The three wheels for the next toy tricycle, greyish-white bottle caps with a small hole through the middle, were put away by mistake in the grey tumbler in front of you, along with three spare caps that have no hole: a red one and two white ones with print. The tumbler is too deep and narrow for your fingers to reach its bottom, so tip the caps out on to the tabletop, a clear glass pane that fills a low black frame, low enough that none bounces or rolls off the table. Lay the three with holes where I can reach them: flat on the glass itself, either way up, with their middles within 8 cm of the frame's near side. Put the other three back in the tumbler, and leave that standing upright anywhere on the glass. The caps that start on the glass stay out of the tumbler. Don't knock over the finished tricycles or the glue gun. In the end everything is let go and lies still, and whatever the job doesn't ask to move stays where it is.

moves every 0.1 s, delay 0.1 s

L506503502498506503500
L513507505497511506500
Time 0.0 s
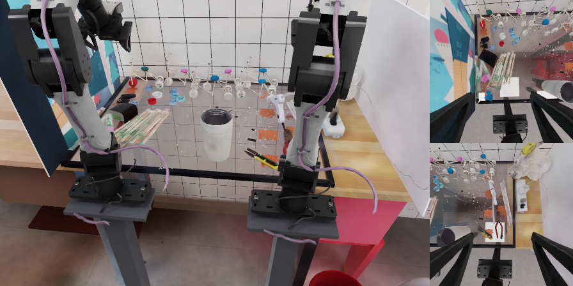C537 R562578448504588547599501490090 L428581462506589544599499487090

L525514509494523512493
L533518512492531517493
L534518512492534520492
L531515511493533520500
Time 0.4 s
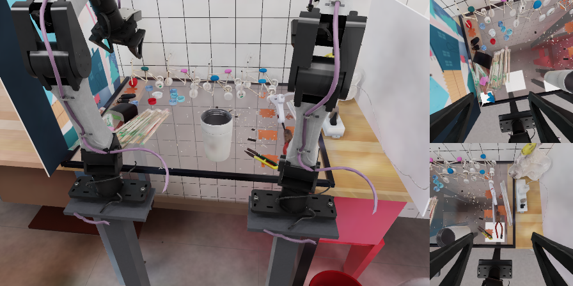C537 R562578448504588547599501490090 L438587464507593536593506464083

L523509507496527517495
L518505504497523515500
L523507502496526516494
L531510502495531518495
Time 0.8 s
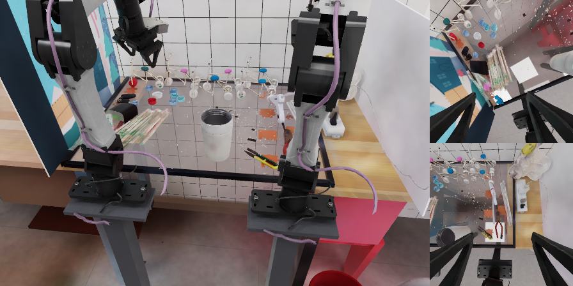C537 R562578448504588547599501490090 L447592467502596528577516438077

L530512500495530518495
L524511499496526516500
L522509497497526516495
L526508497497528517500
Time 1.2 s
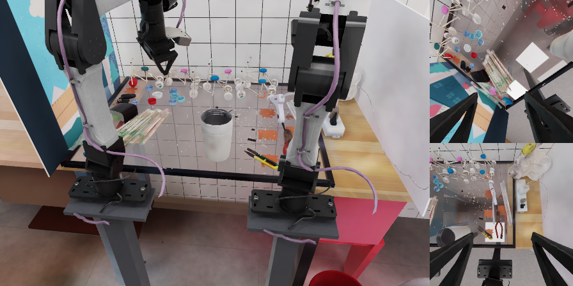C537 R562578448504588547599501490090 L458597467495597523552522418071

L531510495496530518494
L531512494496531519500
L525510494496527517495
L520507494497524515500
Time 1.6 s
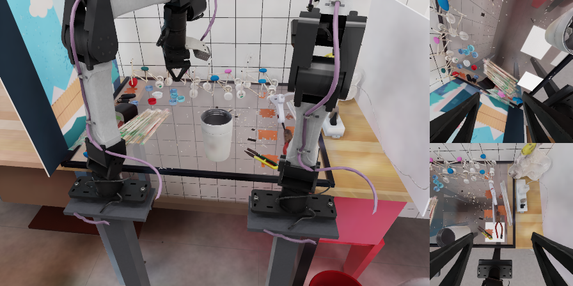C537 R562578448504588547599501490090 L470602466487597522521525405065

L524508492498527517494
L531511487497532520495
L531511486497531520495
L525510488497527518500
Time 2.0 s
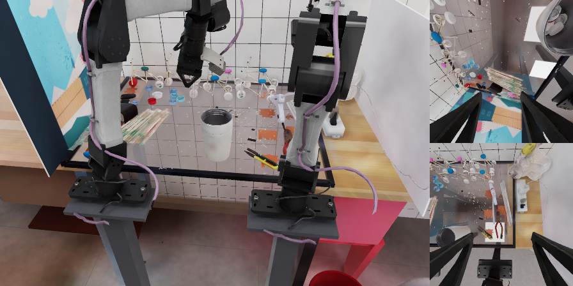C537 R562578448504588547599501490090 L480606463480595525490523403058

L520508488498525518495
L522507486499527518500
L529511480499532522493
L535514473499537524495
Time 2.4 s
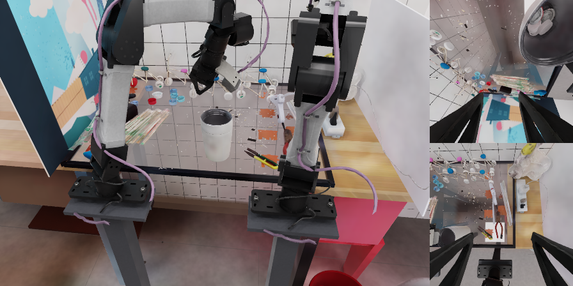C537 R562578448504588547599501490090 L490610458474592530460518410053

L532513475499535524495
L525510478500531522500
L514504487500522518500
L506501492500516514500
